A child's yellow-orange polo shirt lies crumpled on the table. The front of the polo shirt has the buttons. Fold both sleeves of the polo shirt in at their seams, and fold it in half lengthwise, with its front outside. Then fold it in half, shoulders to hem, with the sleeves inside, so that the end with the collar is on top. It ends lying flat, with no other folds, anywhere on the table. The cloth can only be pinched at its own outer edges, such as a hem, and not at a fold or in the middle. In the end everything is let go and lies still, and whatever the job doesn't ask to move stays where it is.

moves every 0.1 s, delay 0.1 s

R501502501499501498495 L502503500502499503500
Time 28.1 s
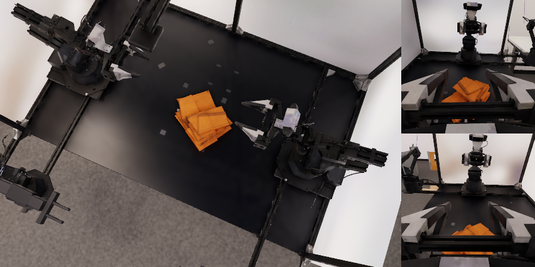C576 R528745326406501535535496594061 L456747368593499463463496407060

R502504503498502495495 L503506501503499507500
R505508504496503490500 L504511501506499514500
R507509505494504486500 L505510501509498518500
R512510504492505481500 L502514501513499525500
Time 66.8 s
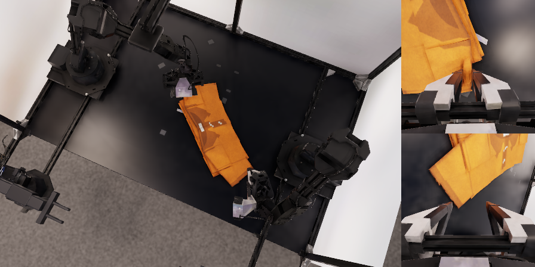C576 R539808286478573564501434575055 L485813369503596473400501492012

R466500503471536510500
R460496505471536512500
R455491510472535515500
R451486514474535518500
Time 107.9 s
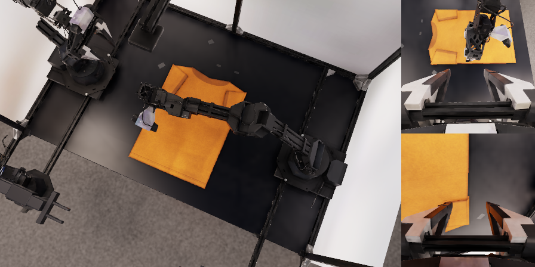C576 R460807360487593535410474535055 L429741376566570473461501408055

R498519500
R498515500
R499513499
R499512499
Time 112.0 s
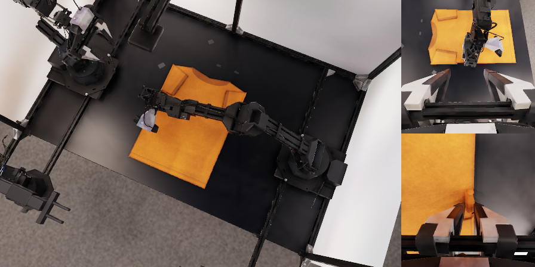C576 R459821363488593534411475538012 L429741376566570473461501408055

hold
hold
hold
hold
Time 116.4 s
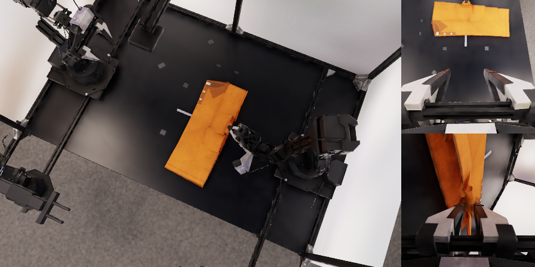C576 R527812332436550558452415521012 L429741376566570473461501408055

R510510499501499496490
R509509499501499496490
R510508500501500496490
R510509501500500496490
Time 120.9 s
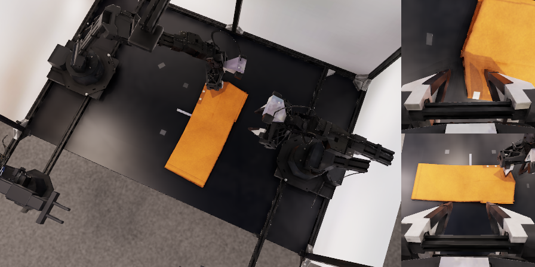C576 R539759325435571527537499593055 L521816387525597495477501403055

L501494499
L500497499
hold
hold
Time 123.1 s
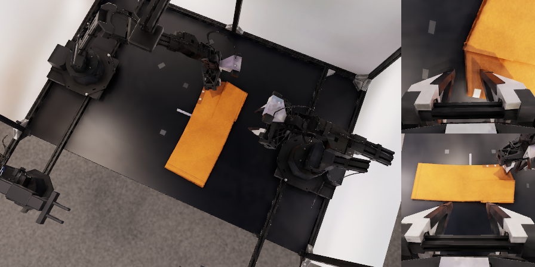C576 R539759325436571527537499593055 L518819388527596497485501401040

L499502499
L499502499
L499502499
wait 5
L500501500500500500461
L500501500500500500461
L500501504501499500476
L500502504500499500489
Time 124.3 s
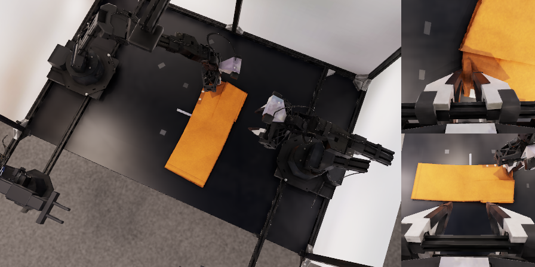C576 R539759325436571527537499593055 L517819386527596497483501401012

L500502504500499500490
L501501504500499500489
L500501504
L500501503
L500501503
L500501502
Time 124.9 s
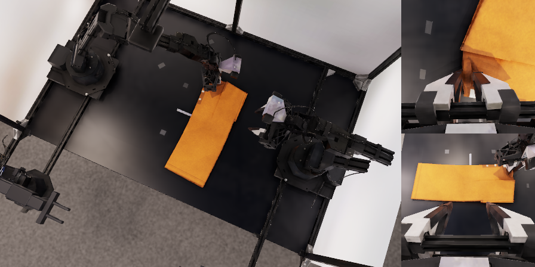C576 R539759325436571527537499593055 L517819387527596497484501401012

hold
hold
hold
L500494499501500499490
L500488498
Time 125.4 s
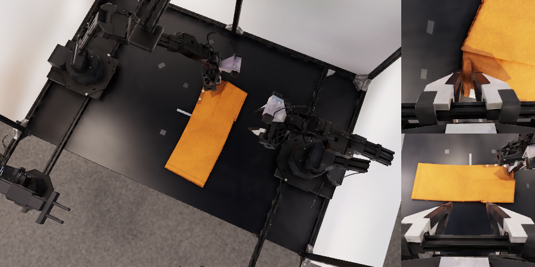C576 R539759325436571527537499593055 L517819387527596497485501401012

L498473496503501496490
L498458494505501494490
L498442487506502491490
L497434479506504490490
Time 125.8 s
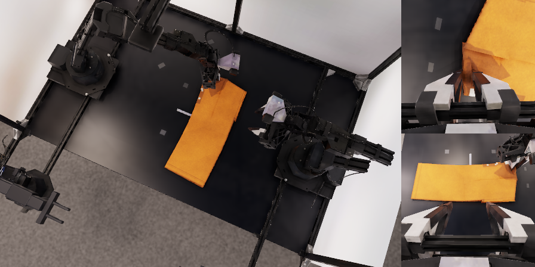C576 R539759325436571527537499593055 L516811388529596502487507401012

L493431471507505489490
L490429468508504489490
L487430461508505488490
L484433457509506489490
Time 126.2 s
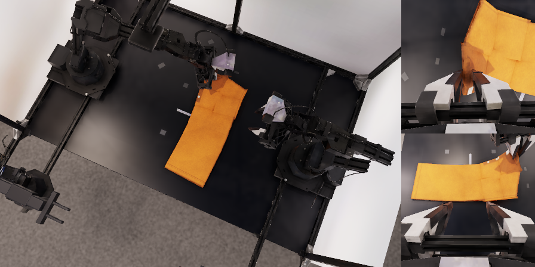C576 R539759325436571527537499593055 L513790380540591510485517403012

L480439451509506489490
L478444447509506489490
L477450443509507489490
L476455440510508489490
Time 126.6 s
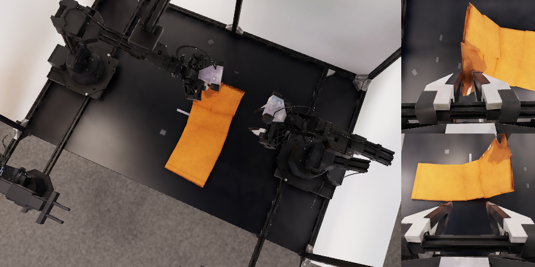C576 R539759325436571527537499593055 L505774363548586518482529406012

L475461437510508489490
L474466435509508490490
L473476434509508490490
L473485433510507491490
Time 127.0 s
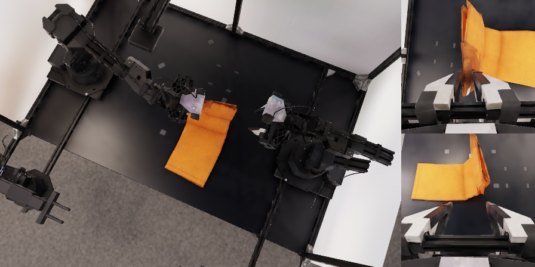C576 R539759325436571527537499593055 L496766343558578523478542412012

L473500433511507492490
L473508434511508493490
L474518438511508494490
L476524441511507494490
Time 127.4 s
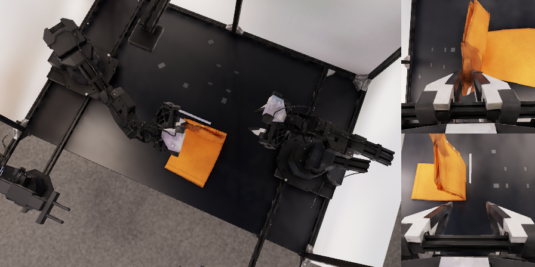C576 R539759325436571527537499593055 L486771321564571529474556421012

L477532446511507494490
L479537450511507494490
L481543456511507495490
L484546461511506496490
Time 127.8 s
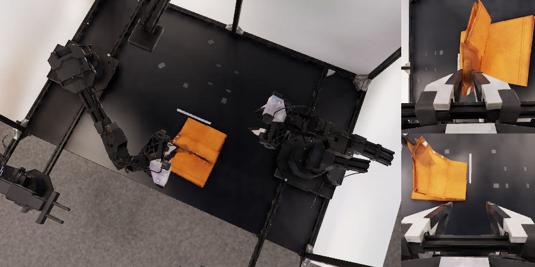C576 R539759325436571527537499593055 L479787306569563534471568432012

L487546469510505496490
L490544476509505496490
L493531482506504497490
L496520486504503497490
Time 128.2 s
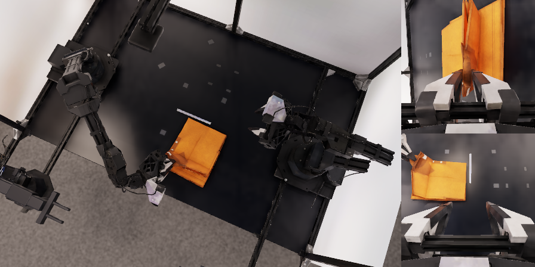C576 R539759325436571527537499593055 L476805299572557539470577444012

L497508490
L495503493
L495498493
L496497494
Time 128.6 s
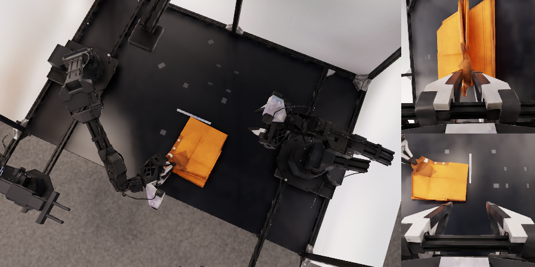C576 R539759325436571527537499593056 L476808299573555539470578445012

L496496493
L496496493
L496497494
L498497496
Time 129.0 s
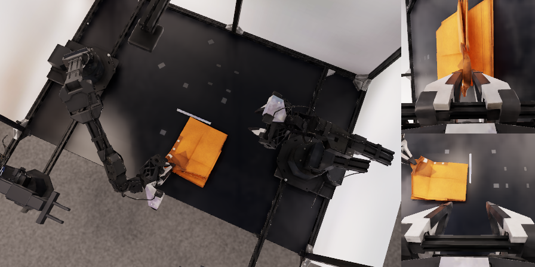C576 R539759325436571527537499593056 L476808298573556539470578445012

L499497497
L499498498
hold
hold
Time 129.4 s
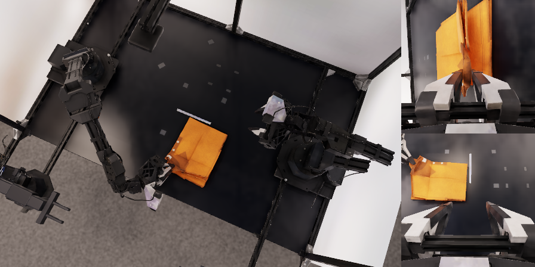C576 R539759325436571527537499593056 L475808297574556538470578445012

hold
hold
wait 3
L497493498500500500540
L493487496500500500540
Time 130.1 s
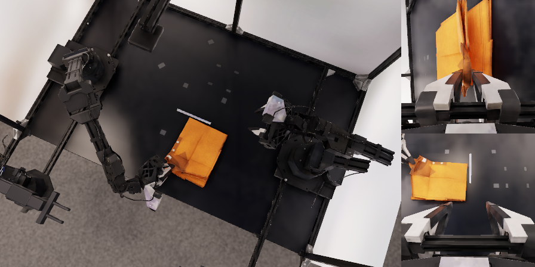C576 R539759325436571527537499593056 L475807297574555539470578445020

L491475499499500502535
L491463502497500503515
L496448516493499506500
L499444531492498509500
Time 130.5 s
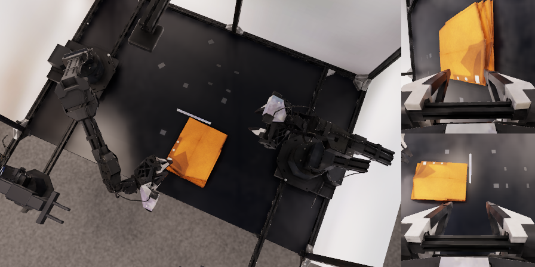C576 R539759325436571527537499593056 L471798297572559537467575443055

L504445549489497512500
L509449563486496513500
L506455572483496513500
L500460574482497512500
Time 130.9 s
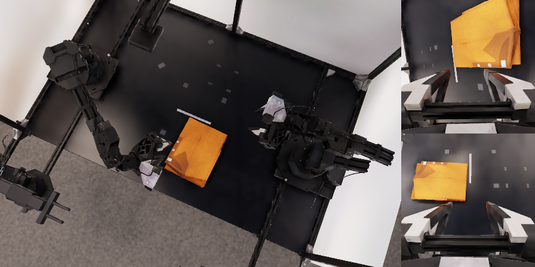C576 R539759325436571527537499593056 L473780315561574528458560431055

L488465573480498510500
L482469572479499508500
L473475570477500505500
L467480568476499502500
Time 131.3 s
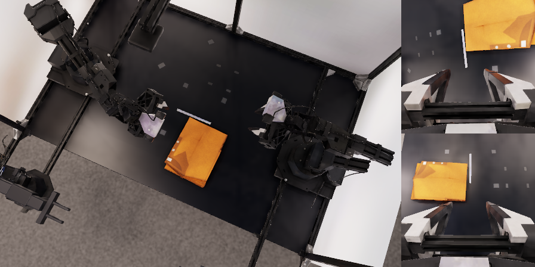C576 R539759325436571527537499593056 L468766340553584507455535418055

L460488563475498497500
L456494559474498494500
L459500548477498492500
L464505540480497491500
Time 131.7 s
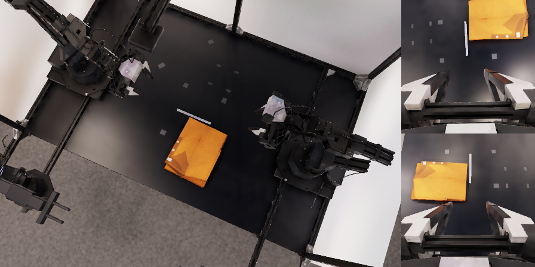C576 R539759325436571527537499593056 L453759362560578482458511410055

L474509526486498494500
L483511517490498496500
L492511507495499499500
L498511501
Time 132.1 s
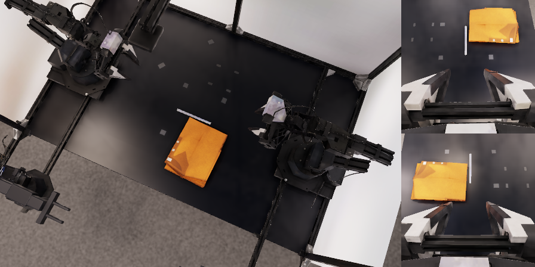C576 R539759325436571527537499593056 L445758370568568472461501408055

L502510499501501503500
L503511499502501503500
L503511500502500503500
L503510499501500503500
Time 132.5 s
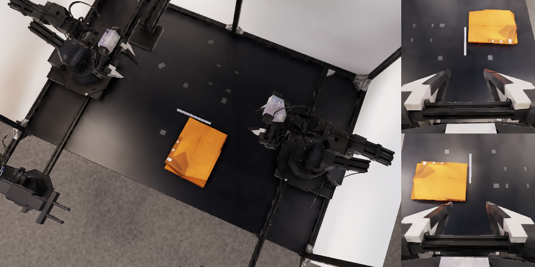C576 R539759325436571527537499593056 L445759370568568472461501408055

L502508499501500503500
L502505500
L501502500
hold
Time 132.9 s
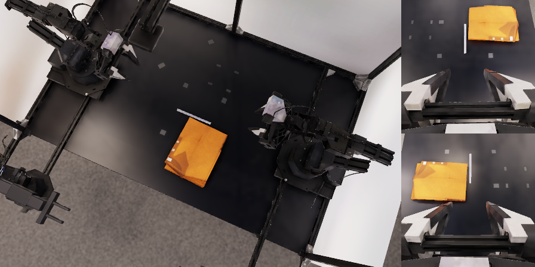C576 R539759325436571527537499593056 L445761370566570472461501408055

hold
hold
hold
hold
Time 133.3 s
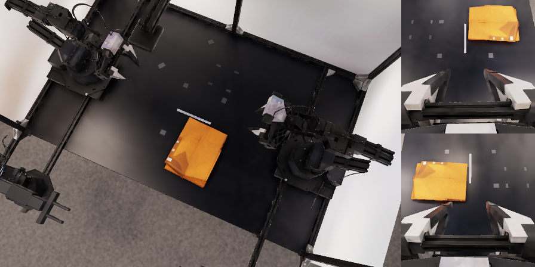C576 R539759325436571527537499593056 L445761370566570472461501408055

hold
hold
hold
hold
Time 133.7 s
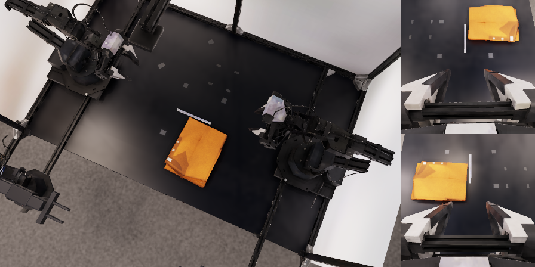C576 R539759325436571527537499593056 L445761370566570472461501408055

hold
hold
hold
hold
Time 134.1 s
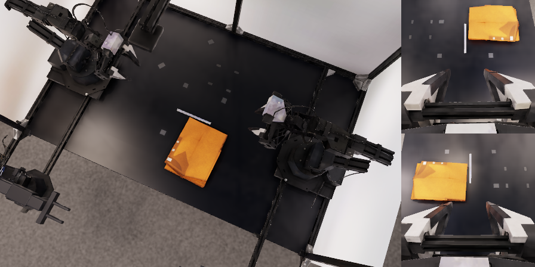C576 R539759325436571527537499593056 L445761370566570472461501408055

done
